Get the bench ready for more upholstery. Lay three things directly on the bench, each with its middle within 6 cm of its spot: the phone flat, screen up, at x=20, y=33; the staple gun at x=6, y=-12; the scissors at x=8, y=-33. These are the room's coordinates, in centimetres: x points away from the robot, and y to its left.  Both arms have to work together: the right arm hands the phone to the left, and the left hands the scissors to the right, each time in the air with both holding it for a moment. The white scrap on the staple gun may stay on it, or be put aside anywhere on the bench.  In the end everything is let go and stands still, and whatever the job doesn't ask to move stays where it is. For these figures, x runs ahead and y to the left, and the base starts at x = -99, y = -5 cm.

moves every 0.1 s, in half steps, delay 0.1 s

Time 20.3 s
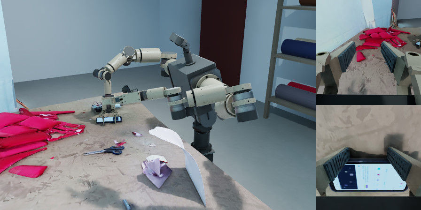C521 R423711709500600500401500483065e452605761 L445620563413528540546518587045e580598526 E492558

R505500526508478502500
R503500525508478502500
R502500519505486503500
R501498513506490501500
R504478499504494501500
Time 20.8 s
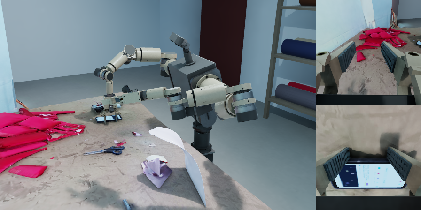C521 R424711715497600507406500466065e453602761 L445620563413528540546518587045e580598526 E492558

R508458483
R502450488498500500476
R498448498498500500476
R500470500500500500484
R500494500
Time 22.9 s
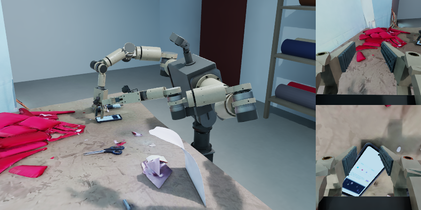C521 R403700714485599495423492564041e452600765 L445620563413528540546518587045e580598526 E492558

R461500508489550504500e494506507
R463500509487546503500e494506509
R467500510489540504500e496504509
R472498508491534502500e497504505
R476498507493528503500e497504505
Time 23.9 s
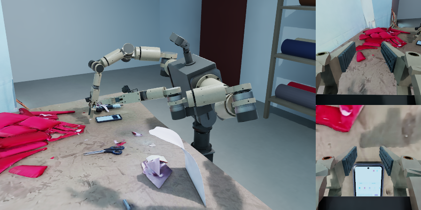C521 R391700717477597492465500594041e451601768 L445620563413528540546518587045e580598526 E492558

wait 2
R502512502500502500492
R504524503500502500492
R504528503500500502494
R503528505
R505526505
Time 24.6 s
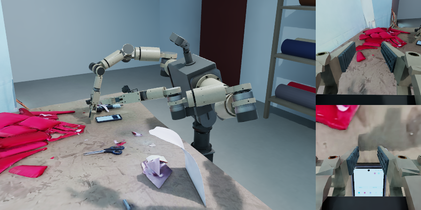C521 R392705717476597491466500594034e450602769 L445620563413528540546518587045e580598526 E492558

R504522503
R513510505
R525502509
R525500509500498498500
R525500509501496496500
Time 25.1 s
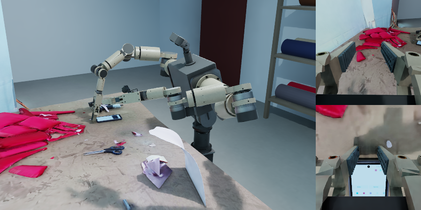C521 R396708719477597491465500594034e450601770 L445620563413528540546518587045e580598526 E492558

R525500509
R525500509500498498500
R527500510503498496500
R527500510
R515500505
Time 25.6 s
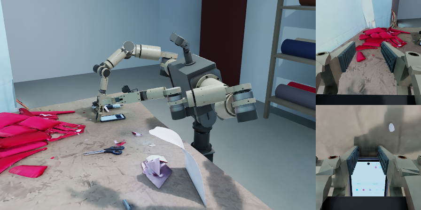C521 R404708721480598492463500593034e451597773 L445620563413528540546518587045e580598526 E492558

R515500507500498498500
R523500509501496496500
R525500509
R525500509500498498500
R527500510501498496500
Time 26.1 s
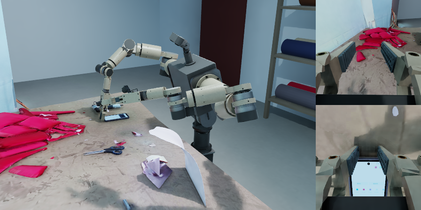C521 R410708723482598492461500592034e452594775 L445620563413528540546518587045e580598526 E492558

R527500510503498496500
R525500509502496498500
R525500509
R515500507
R515500507500498498500
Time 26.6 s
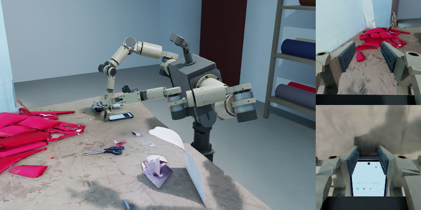C521 R416708725484598493459500591034e454591777 L445620563413528540546518587045e580598526 E492558

R525500509501496496500
R527500510
R524500511502498498500
R524500511503496496500
R525500509
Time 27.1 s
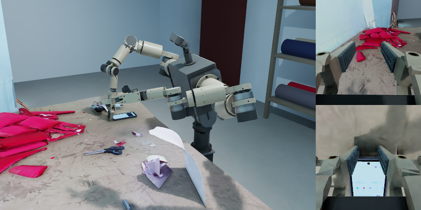C521 R423708728487599494456500590034e455589778 L445620563413528540546518587045e580598526 E492558

R525500509500498498500
R524500511500496498500
R515500507
R515500507502498498500
R522502511
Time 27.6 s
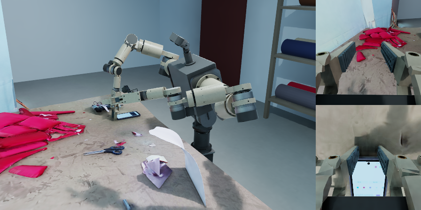C521 R428708730489599494454500589034e456587780 L445620563413528540546518587045e580598526 E492558

R524502511500498498500
R526500512501496496500
R524500511
R524500511502498498500
R524500513502496498500
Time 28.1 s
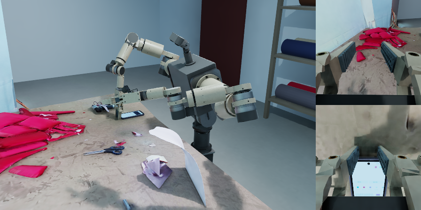C521 R435709733491599495452500588034e457585781 L445620563413528540546518587045e580598526 E492558

R524500511
R517500508500498498500
R514500509
R522500511500498498500
R524500513503496496500
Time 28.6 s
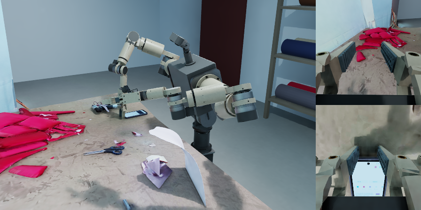C521 R441709735493600495450500586033e459583782 L445620562413528540546518587045e580598526 E492558

R524500513
R524500511500498498500
R524500513500496498500
R524500513
R524500513502498498500
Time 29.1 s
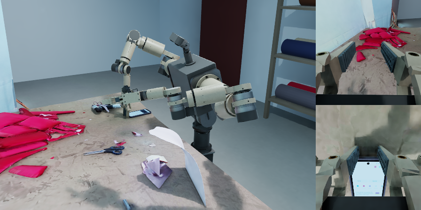C521 R448709739495600496447500585033e460581784 L445620562413528540546518587045e580598526 E492558

R514500509
R515500507500498498500
R522500513
R521500515502496498500
R524502513
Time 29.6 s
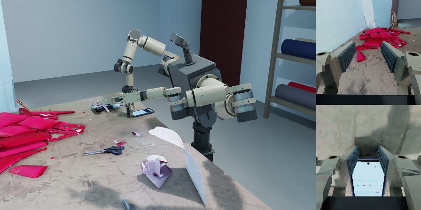C521 R453709742496600497445500584033e462579785 L445620562413528540546518587045e580598526 E492558

R524502513500496498500
R523500515
R524500513502498498500
R522500513
R514500509500498498500
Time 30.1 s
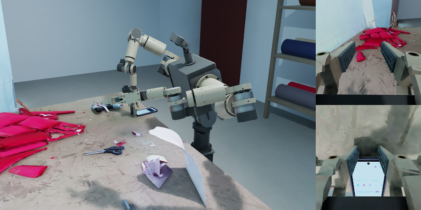C521 R460709745498600499443500582033e463578785 L445620562413528540546518587045e580598526 E492558

R514500511
R522500513500496498500
R524500513
R521500515502496498500
R521500515
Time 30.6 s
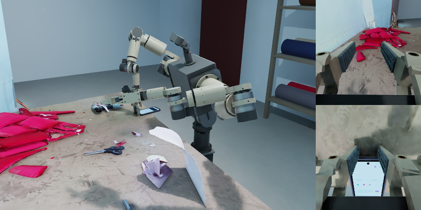C521 R466709749500600500440500580033e465575787 L445620562413528540546518587045e580598526 E492558

R506480501
R489460492
R491428492500500500515
R496398497500500500515
R496438497498500502510
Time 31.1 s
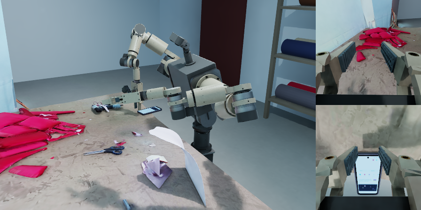C521 R466696749501600501440500580042e469571792 L445620562413528540546518587045e580598526 E492558

R496486497
hold
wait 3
R500500502e499502504
R496500511499502496500e497504516
R491500525500506492500e494508531
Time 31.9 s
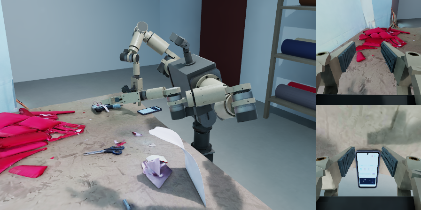C521 R465691749501600500440501580047e472569798 L445620563413528540546518587045e579598526 E492558

R488502536498508489500e491514545
R488504547495510485500e492518560
R490504557493512482500e494524570
R497508563492514478500e496532581
R505510564489516475500e498540587
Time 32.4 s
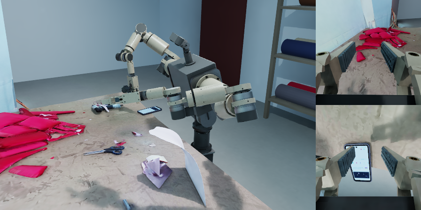C521 R463692763517598494450514585047e471576816 L445620563413528540546518587045e579598526 E492558

R515512566483516472500e509544594
R523514566478516469500e517552597
R532516562472518470500e526560601
R542516556467518471500e538564600
R547514549463520474500e547570596
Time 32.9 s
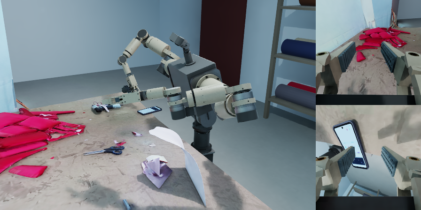C521 R469695779539587471468543585048e476588839 L445620562413528540546518587045e580598526 E492558

R551512539458522477500e559574590
R553508531453522480500e567576579
R552506525450526484500e575578571
R549504518451528490500e583578560
R546502514452530494500e588574549
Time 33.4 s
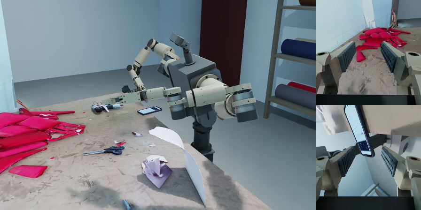C521 R484697788541552425497583556048e496611862 L445620563413528540546518587045e580598526 E492558

R543500511454534497500e593572536
R538498506458534504500e593568525
R536498505462534506500e590560517
R530498504466534507500e582556507
R526500503472532508500e578548500
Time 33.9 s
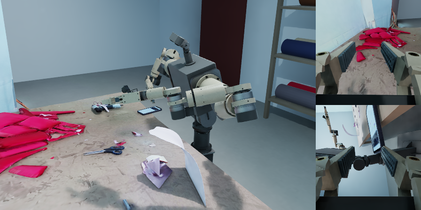C521 R494696790511517402505598518048e519628869 L445620563413528540546518587045e579598526 E492558

R523500505476530507500e569540494
R520498504482526507500e559532492
R516500501486522507500e547522491
R512500500491516504500e532518492
R508500502496508501500e519508496
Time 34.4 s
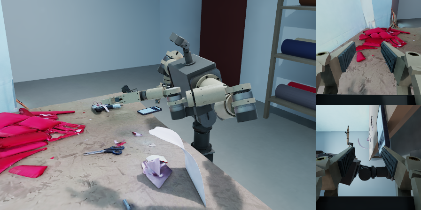C521 R499696791487501401500600501048e534637868 L445620563413528540546518587045e579598526 E492558

Re506504499
hold
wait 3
R500510492
R497518483
R497520483
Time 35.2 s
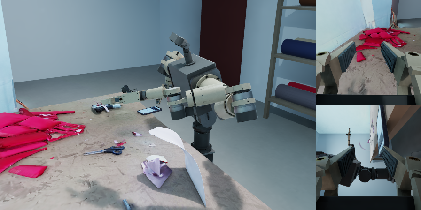C521 R499698790486500401500600500048e536639867 L445620563413528540546518587045e579598526 E492558

R497520483
R497520483
R497520483
R497520483
R497520483
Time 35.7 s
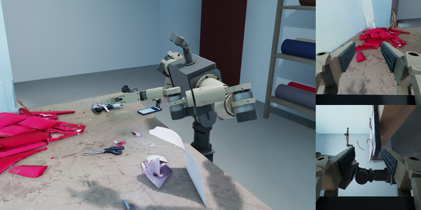C521 R498703786486500401500600500048e537645866 L445620563413528540546518587045e579598526 E492558

R499512487
R499510487
R497512483
R497510483
R499510485
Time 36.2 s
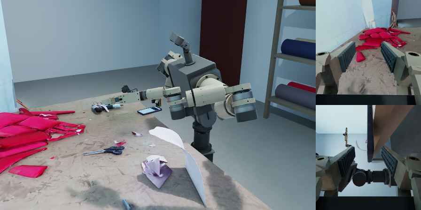C521 R498707781486500401500600500048e538650865 L445620563413528540546518587045e579598526 E492558

R499506485
R499500485
R499500485
R499500487
R498500489
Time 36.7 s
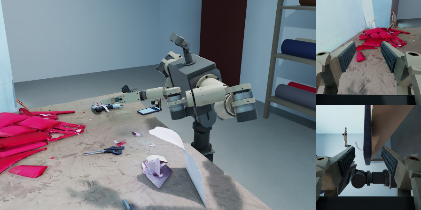C521 R497708777486500401500600500048e538651864 L445620563413528540546518587045e579598526 E492558

R500500490
R500500492
R499500494
R500500492
R500502492
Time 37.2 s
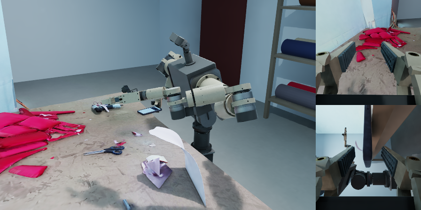C521 R497708775486500401500600500048e538652864 L445620563413528540546518587045e579598526 E492558

R499500494
R499500496
R499500496
R501500496
R501500496
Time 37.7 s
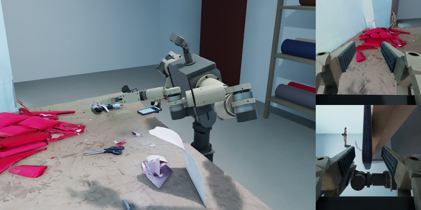C521 R497708773486500401500600500048e538653864 L445620563413528540546518587045e579598526 E492558

R499500494
R499500494
R501502496
R501502496
R499500496
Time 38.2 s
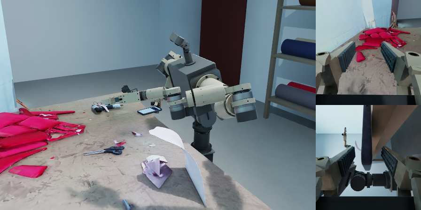C521 R497708772486500401500600500048e539653863 L445620563413528540546518587045e579598526 E492558

R499500496
R501500496
hold
hold
hold
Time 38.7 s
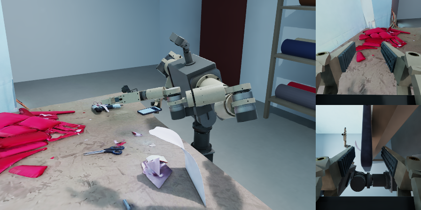C521 R496708771486500401500600500048e539653863 L445620563413528540546518587045e579598526 E492558

hold
R500500500500498500460
R500500500500498500460
R500500500500500500465
R500500500500500500484
R500502500500500500489
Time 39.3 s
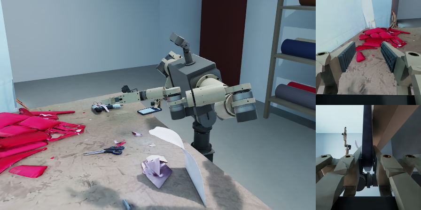C521 R497708771486500401500600500012e538653863 L445620563413528540546518587045e579598526 E492558

R500502500500500500489
R500500500500498500489
hold
hold
R500488500
R500472500
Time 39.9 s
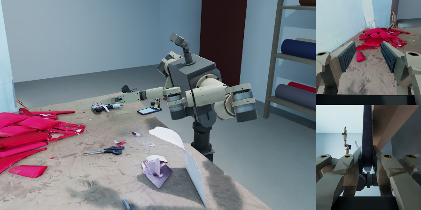C521 R497708771487500401500600500013e538653864 L445620563413528540546518587045e579598526 E492558

R498468498500500498490
R495470495501498496490
R479454475503488484490
R463438453505478475490
R456430446505478475490
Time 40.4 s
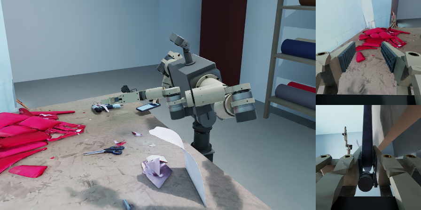C521 R493697767493503400510600502013e532644867 L445620563413528541546518587045e579598526 E492558

R452428443503480476490
R451428441498482479490
R449428439497486485490
R447428438494492491490
R445430438489496492490
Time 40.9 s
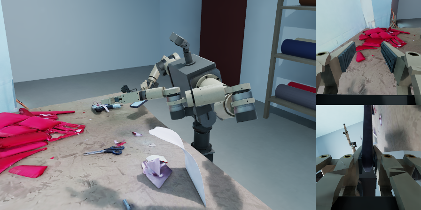C521 R478676749509502400531595505013e511645867 L445620563413528540546518587045e579598526 E492558

R444430435487498493490
R444430435486500497490
R444430436484504501490
R444430436483508503490
R446432434481508504490
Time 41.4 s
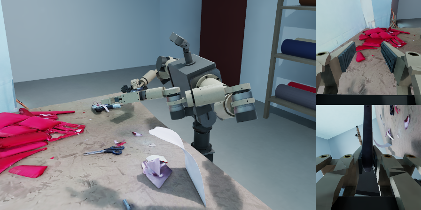C521 R461657731506488401535593490013e500663858 L445620563413528540546518587045e579598526 E492558

R446434434479510504490
R462452456485506503490
R480472476493502503490
R490488488
R500496498
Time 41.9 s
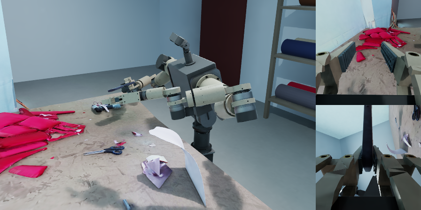C521 R452647720501477403532592478013e491674849 L445620563413528540546518587045e579598526 E492558

hold
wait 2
L497498505498500502500e495496503
L486494518487502503500e486486509
L472490539472506508500e469476520
L460486563461510512500e453468529
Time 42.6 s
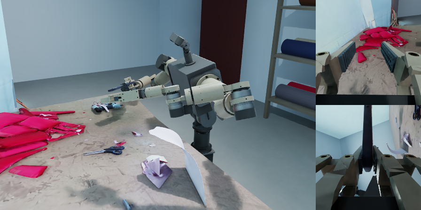C521 R452647720501477403532592479013e491674848 L442618567412529538546530583045e575595529 E492558

L452488592454514515500e440462541
L449494620449518518500e428462550
L454504652445524519500e418468561
L463516680445528521500e410476569
L476530703449532520500e406486578
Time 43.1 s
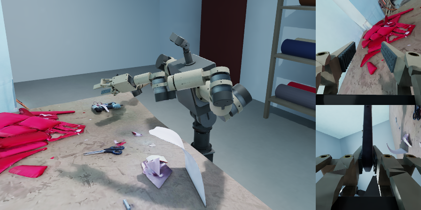C521 R452647720502477403532592479013e491674848 L429617603414532539549574547045e556587544 E492558

L497544720451536518500e405498584
L519552725457538520500e410510588
L540560721464538517500e419520587
L557562706469536514500e427526587
L572560686475534513500e440532582
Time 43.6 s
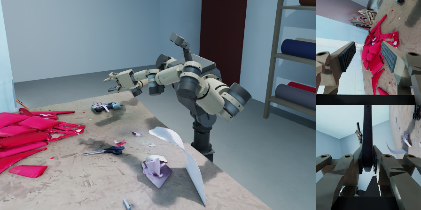C521 R453647720501477403532592479013e491674848 L436631663424536554541591497045e534589566 E492558

L576552657481530510500e452532572
L569542622486524507500e465528558
L555530589491518504500e477522544
L533516550495510503500e486514526
L511506517e496506509
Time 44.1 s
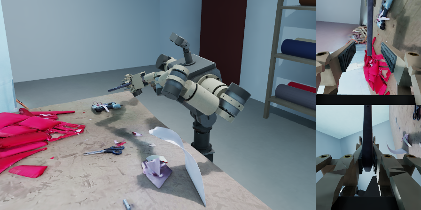C521 R453647720501477403532592479013e491674848 L451640693433537564531593479045e524595581 E492558

L504502503
hold
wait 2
L483508511e494504517
L455526540e480524549
L441538559e471542570
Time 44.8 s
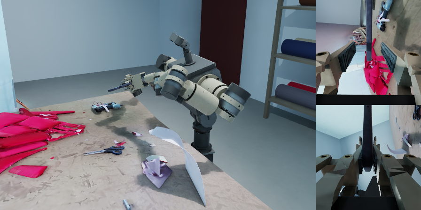C521 R453647720501477403532592479013e491674848 L448642696433537564531593479045e523596584 E492558

L457532548e480534557
L486514519e493514523
L499504504
L500500500
hold
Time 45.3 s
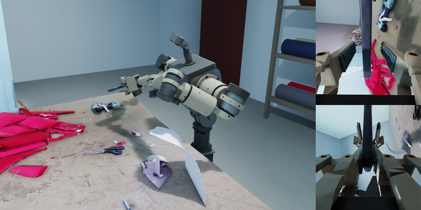C521 R453647720501477403532592479013e491674848 L441647703433537564531593479045e519602594 E492558

hold
L500500500500500500460
L500500500500500500460
L500500500500500500468
L500500500500500500487
L500500500498500500489
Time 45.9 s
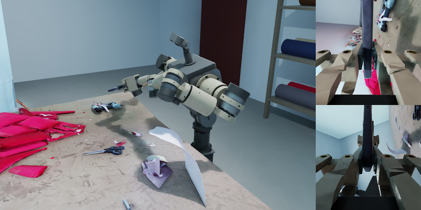C521 R453647720501477403531592479013e491674848 L441647703433537564531593479013e519602594 E492558

L500500500498500500489
L500500500500500500489
hold
hold
hold
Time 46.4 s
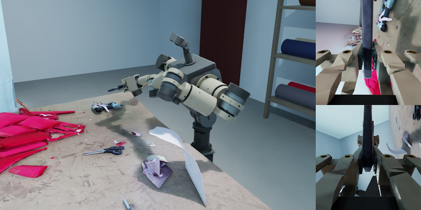C521 R453647720501477403532592479013e491674848 L441647703433538564532592478013e519601594 E492558

hold
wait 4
R500500500500500500531
R500500500500500500531
R500500500500500500524
R500500500500500500507
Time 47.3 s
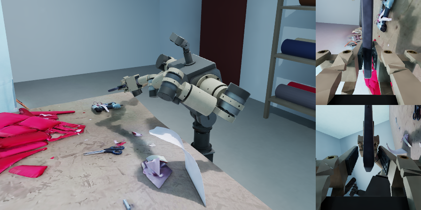C521 R453647720501477403531592479042e491674849 L441647703433538564531592478013e519601594 E492558

hold
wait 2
R498502508
R499504516
R499506522
R499508526
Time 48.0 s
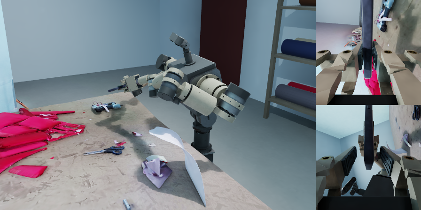C521 R453647723502477403531592478042e493673850 L441647703433538564532592478013e519601594 E492558

R499508526
R499506526
R499506526
R499506524
R498506518
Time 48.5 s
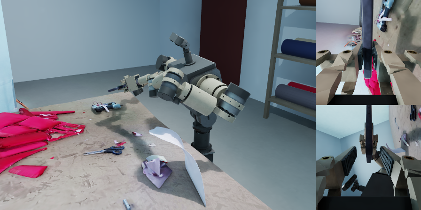C521 R452649730502477403532592478042e496669854 L441647703433538564532592478013e519601594 E492558

R500498512500500500508
R500488510500500500508
R499452514500500500528
R500420518500500500524
R500452510500500500515
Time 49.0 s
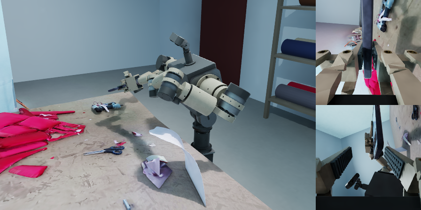C521 R452641734502477403532592478064e497666856 L441647703433538564532592478013e519601594 E492558

R500490502
hold
hold
L487504485500494498490e498502498
L453514443504478493490e500502492
L418532385507456487490e499502484
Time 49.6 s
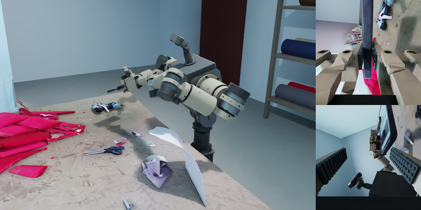C521 R452638735502477403532592478072e497663858 L436648697430539559536592482013e519602592 E492558

L399550326508436481490e499502475
L402570273507424477490e500504469
L427588232503414474490e499504465
L469600206502408472490e501506464
L519604202500410471490e502506462
